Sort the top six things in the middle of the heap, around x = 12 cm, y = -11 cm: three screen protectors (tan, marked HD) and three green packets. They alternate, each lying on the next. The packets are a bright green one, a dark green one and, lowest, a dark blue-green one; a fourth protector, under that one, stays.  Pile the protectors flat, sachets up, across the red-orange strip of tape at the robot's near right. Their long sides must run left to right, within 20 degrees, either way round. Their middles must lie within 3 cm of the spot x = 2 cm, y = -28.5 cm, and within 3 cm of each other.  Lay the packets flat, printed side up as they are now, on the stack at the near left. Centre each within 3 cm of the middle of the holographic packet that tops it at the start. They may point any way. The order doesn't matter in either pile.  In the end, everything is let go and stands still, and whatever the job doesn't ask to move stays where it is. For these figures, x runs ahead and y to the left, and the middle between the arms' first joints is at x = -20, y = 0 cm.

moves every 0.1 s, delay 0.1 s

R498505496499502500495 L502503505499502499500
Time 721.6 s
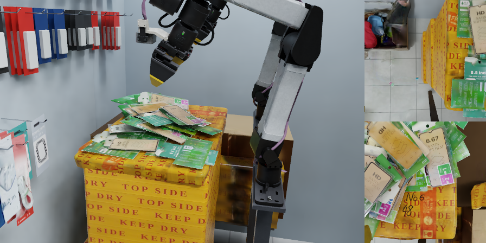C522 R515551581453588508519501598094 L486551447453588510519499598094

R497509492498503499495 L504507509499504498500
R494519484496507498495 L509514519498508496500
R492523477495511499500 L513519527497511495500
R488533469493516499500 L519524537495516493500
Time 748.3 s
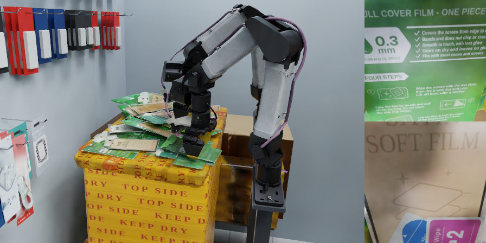C522 R504618537490599494539509592082 L514621484500600508536493593093

R500501498499500500492
R501501498499500499492
R502501498499500499492
R502502499499500499492
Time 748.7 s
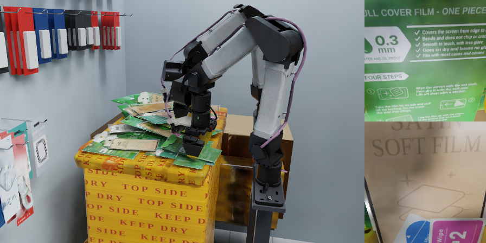C522 R503617537489599494539510592071 L514621484500600508536493593093

R503502499499500498492
R503502499499500498495
R503502499499500498495
R503502499499500498506
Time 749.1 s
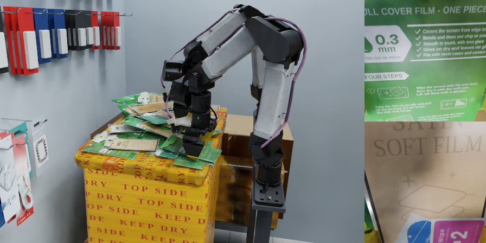C522 R503617537489599494539510592069 L514621484500600508536493593093

R503502499
R502495499499500501500 L499494501501500502500
R500489498498500503500 L497487503503500504500
R501481501498503505500 L495477506505504507500
R502474503498506506500 L494470508505508509500
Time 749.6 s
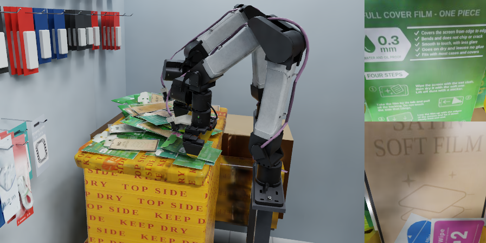C522 R503616537487599494539511592069 L514619485497599510536492593093

R509472510498515503500 L493466514502519508500
R517475516498522498500 L491464520498528507500
R524483525499531493500 L487472529495537507500
R529489531499537491500 L486484533492541506500
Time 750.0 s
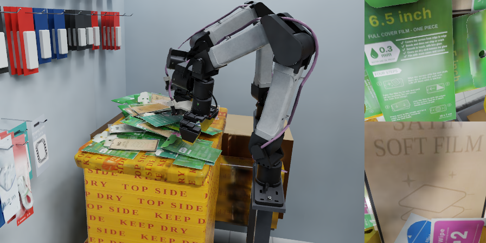C522 R504607539481598493548516586069 L512608489491598515551491585093

R531497535500540490500 L485496534489542504500
R533504538500541489500 L484500536488543504500
R536511539501541488500 L481498538489543506500
R537513539501541487500 L480497539490544507500
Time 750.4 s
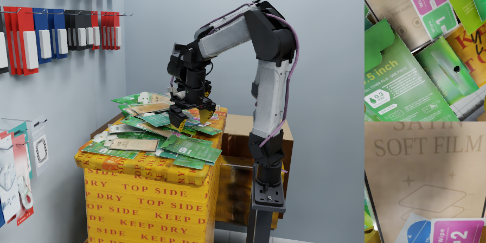C522 R511605549485599496577514562069 L507606501493599511581500559093

R536512538501541487500 L481497539490544506500
R535510538501541488500 L481498539490544506500
R535510537501540488500 L481499539489545506500
R536510534501539488500 L482501538489545506500
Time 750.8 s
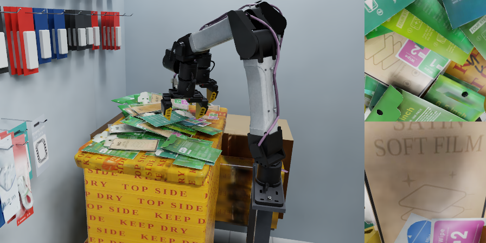C522 R519609561494600499596506527069 L501604514490599507598508521093

R532514528501533489500 L483501538488545505500
R529518522501528490500 L483502538488545505500
R523524515501519492500 L485505536488543505500
R516529510502513494500 L487509533488542504500
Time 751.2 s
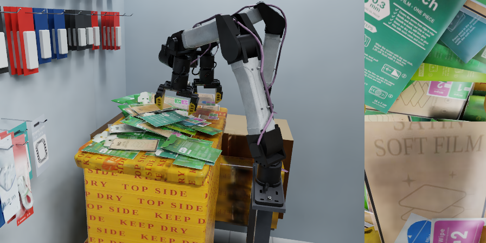C522 R527612569501600498600499495069 L494603527486599505596515478093

R510530507502508496500 L490513527489537503500
R506529505502505497500 L491516524490534503500
R504523505502504497500 L494517519491528502500
R503517505502503498500 L495515517492524502500
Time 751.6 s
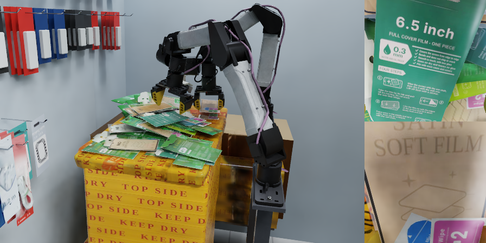C522 R529620570504600498599496488069 L490605536483598504583516446093

R504511504502503497500 L498512514494518501500
R507508504502503497500 L499510511495513501500
R509507503501502496500 L501509507496508500500
R510507503501502495500 L502509506497505500500
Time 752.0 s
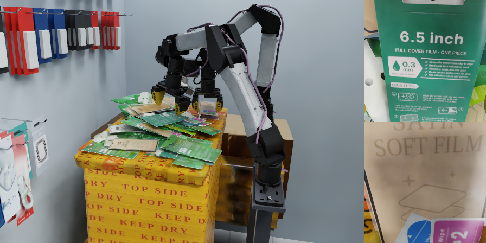C522 R528622571501600498599499488069 L488607539481598503572516433093

R510506503501502495500 L503509504497504500500
R510506502501502495500 L503509504497503499500
R510506502501502495500 L503509505497503499500
R510506502501502495500 L503509505498502499500
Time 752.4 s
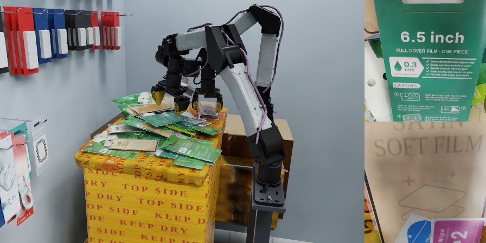C522 R528622571501600498599499487069 L488606539481598502571515431093

R510506502501502495500 L503509505
R510506502501502495500 L503510505
R510505502501502495500 L503510505
R508504502501501496500 L503510505
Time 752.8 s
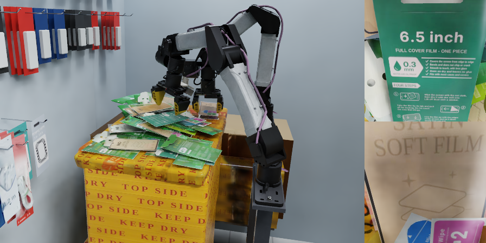C522 R529623571503600499599496487069 L488606539481598502571515431093

R505501502 L503510504498502499500
R504501501 L503510504498502499500
R504501501 L503510504498502499500
R504500500 L503510504497502499500
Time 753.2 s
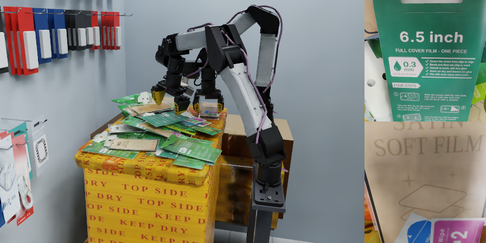C522 R529623571504600499599496486069 L488607539481598502571515431093

R504500500 L503510504497501499500
R504500500 L503509504
R504500500 L502506504
R504500500 L501504504
R504500500 L501504504
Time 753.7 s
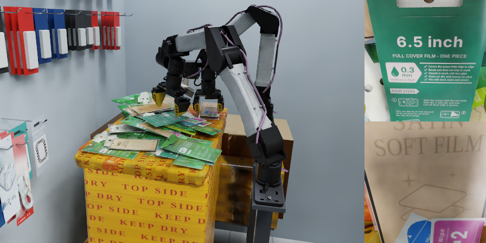C522 R530623571505600499599495486069 L489608540482598501570514430093

R504500500 L501504504
R503500500 L501504503
R502500500 L502505503
L502505503
L502504502
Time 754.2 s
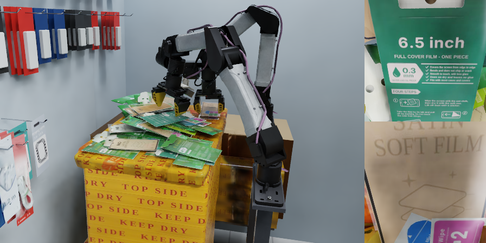C522 R530623571506600499599494486069 L489608540482598501570514430093

L501504502
L501504502
R499500500500500500517 L504504504
R499500500500500500517 L507504506
R499500500500500500511 L508503507500500500500
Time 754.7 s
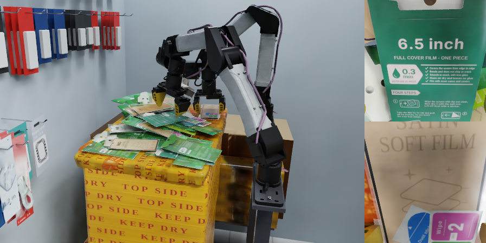C522 R530623571506600499599494486080 L489608540481598501570514430093

L508503507
L504503505
L502503503
L501503502
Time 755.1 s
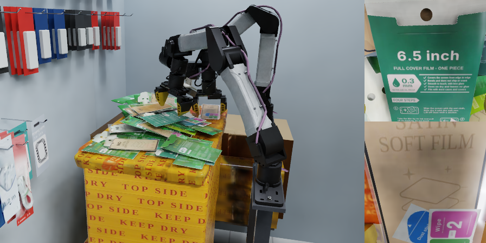C522 R530624571506600499599494486085 L491608542482598501569514429093

L501503502
L501503502
L501503502
L501503502
L501503502
L500503501
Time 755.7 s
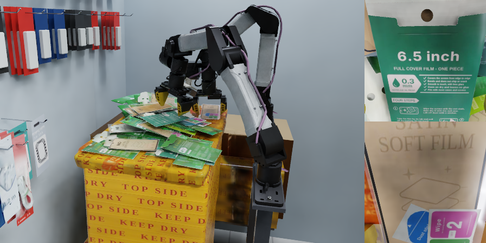C522 R531624571506600499599494486085 L491608542482598501570514430093

L500503501
hold
hold
hold
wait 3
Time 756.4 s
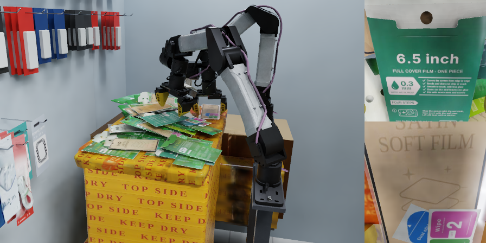C522 R530624571506600499599494486085 L492609542482598501570514430093

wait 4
L496500498
L493500495
L492499495
L493500495
L493500495
L494500495
L495499496
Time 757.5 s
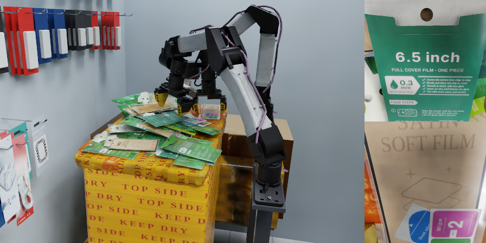C522 R530623571506600499599494486085 L491609541482598500570513430094

L496500497
L496500497
L496500497
L496500497
L496500497
L496500497
L498500498
hold
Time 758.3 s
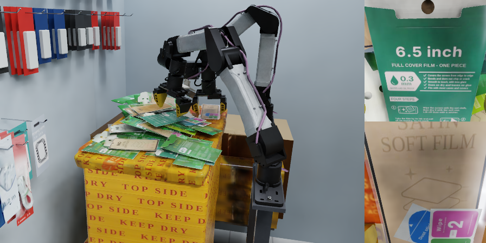C522 R530623571506600499599494486085 L490609541482598500570513430094

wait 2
L501503499499500499500
L501506499
L501507499
L501509499498500498500
L501512498497500498500
L501511498497500498500
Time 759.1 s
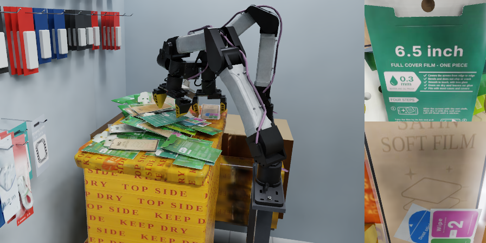C522 R530623571506600499599494486085 L490610540482598500570513430094

L501510499497500498500
L501508499
L500506500
L500506500499500499500
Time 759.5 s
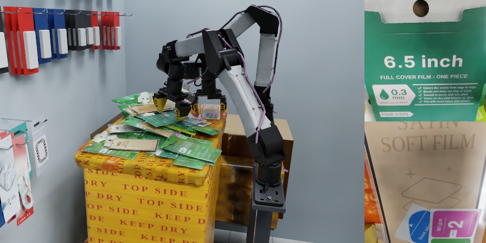C522 R530623571506600499599494486085 L490613540484599497570510430094

L501507500
L501510499498500499500
L501511499497500498500
L501512498497500498500
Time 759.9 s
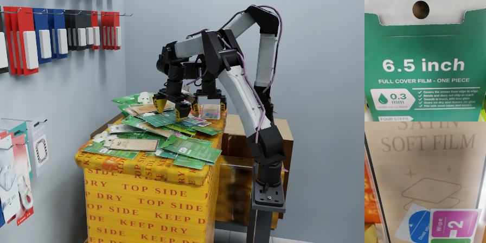C522 R530623571506600499599494486085 L490615540484599497570509429094

L502511498497500498500
L502509498
L500500500500500500500
hold
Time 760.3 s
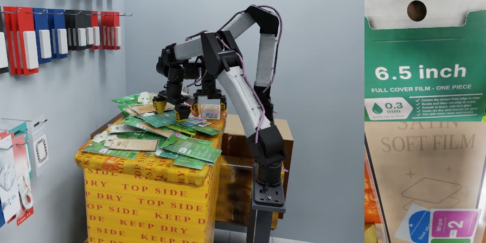C522 R530623571506600499599494486085 L490616540484599496570508429094

L500499500
L500498500
L500497500
L500496500
L500496500
L500496500500500500495
L500496500500500500495
L501497500500500500494
L501496501500500500494
L501497500500500500495
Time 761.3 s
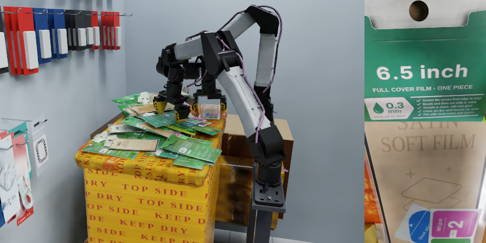C522 R530623571506600499599494486085 L490616540484599496570508429089

L501497500500500500495
L501496500500500500507
L501496500
R498494501501500504500 L500490501501500501500
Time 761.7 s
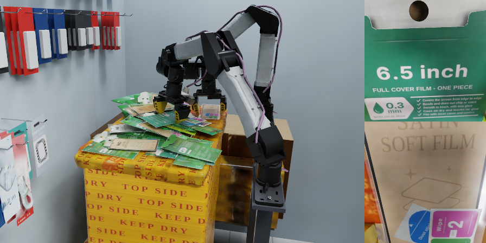C522 R530623571506600499599494486085 L490616540484599496570508429089

R495488501502500507500 L500483502503500502500
R492478500502497511500 L502473497505498502500
R490470498502493514500 L504463493506496503500
R490466491501483513500 L511456478507492502500
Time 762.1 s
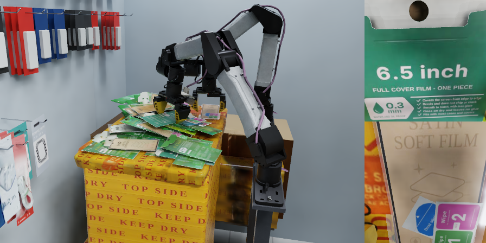C522 R528619572498600501599502486085 L490615539484599495570508429089

R489465485500473511500 L516452465508487502500
R483473476499465509500 L523462449508482500500
R479482471498460508500 L526474443508479499500
R474491466497458507500 L529486440508478498500
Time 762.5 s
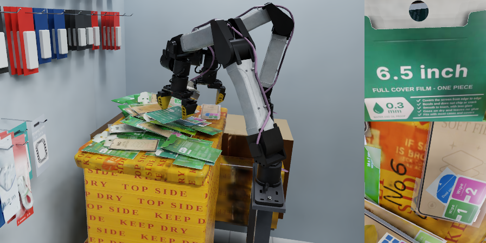C522 R523610567487599501598512514085 L497606523485599496579509439089

R470496465497457507500 L529493442509477498500
R468501467496458508500 L528494445510477499500
R467503469496460509500 L527493447510477500500
R468505472496464510500 L522498457509481500500
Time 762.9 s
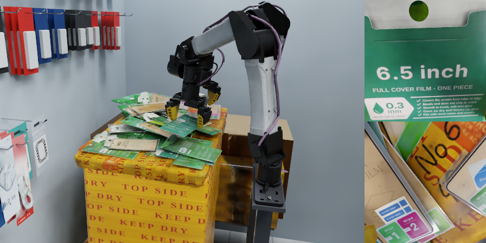C522 R517610558487599493585515551085 L507607501490599496590508457089

R469505474497467510500 L518504466508484500500
R473505478497472510500 L511513480507488500500
R475503481497476509500 L507519490506491501500
R480501485497482508500 L502519500506494502500
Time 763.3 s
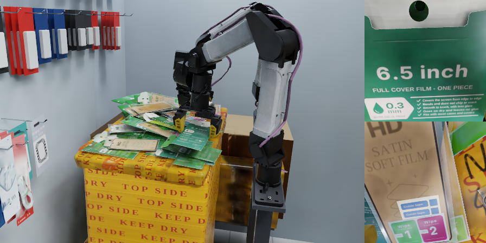C522 R511613553486598489570517570085 L512611490492600496595506469089

R482499488497487508500 L498517505506496502500
R486497491497491507500 L495510507506497503500
R489497492497494506500 L496507507505498502500
R490497493497495505500 L498504505504498501500
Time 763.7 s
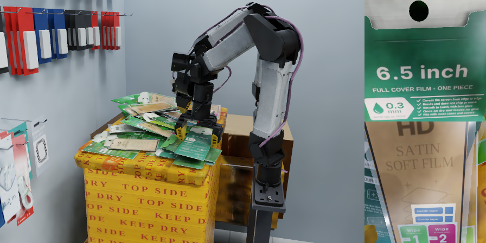C522 R509614551484598487561520576085 L513617489491600499595508471089

R491497493497496505500 L499502504503498500500
R491497493497497504500 L500500503
R491497493497497504500 L501500502
R491497493497497504500
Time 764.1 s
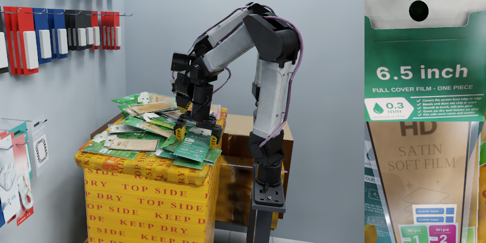C522 R509614551484598487561520577085 L512617490490599500595510471089

R492498493497497504500
R492498493497497504500
R492498493497497504500
R492498494497497504500
R492498494497497504500
R493498494497497504500
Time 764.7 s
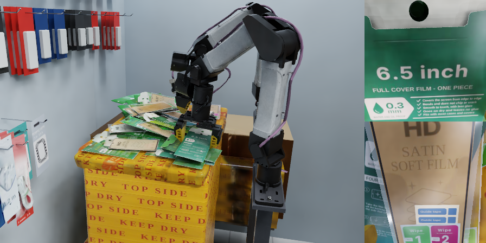C522 R508614551483598486560521577085 L512618490491600501596509473089

R494498495497498503500
R494498496498498503500
R495499496498498503500
R495499496498498503500
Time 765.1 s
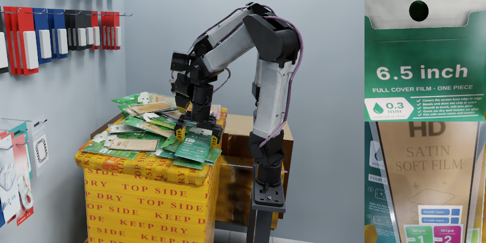C522 R508614550483597486559522577085 L513618490491600501596509473089

R495499496498498503500
R495499496498498502500
R496499497498498502500
R496499497498498502500
R495498497498498502500
R495498497498499502500
R495498497498499502500
R496498497498499502500
R496498497498499502500
R496498497498499502500
R496499497498499502500
R496498497498499502500
R496498497
R496499498
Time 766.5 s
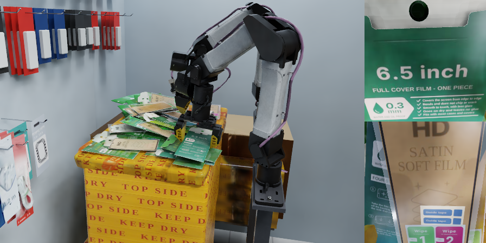C522 R507614550483597485559522578085 L512617490491600502596509473089

R496499498
R496502498499499501500 L499500500500500500514
R497505497499498500500 L499500500500500500505
R497505497
R497506497499498499500
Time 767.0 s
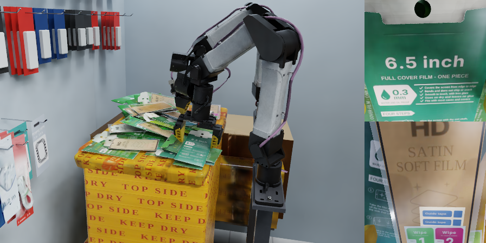C522 R508615550484598485559521578085 L512617490491600502596509473093

R497506497499497499500
R497505497
R498506497499498499500
R499505497499498499500
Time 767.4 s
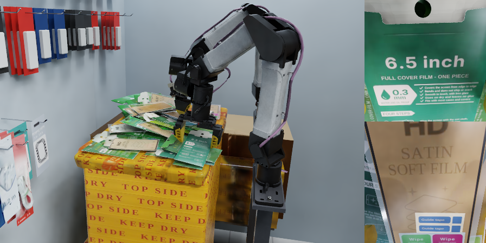C522 R508617550487598485559520578085 L512617490491600502596509473093

R499505497
R499506497499498499500
R499507497499498499500
R499507497
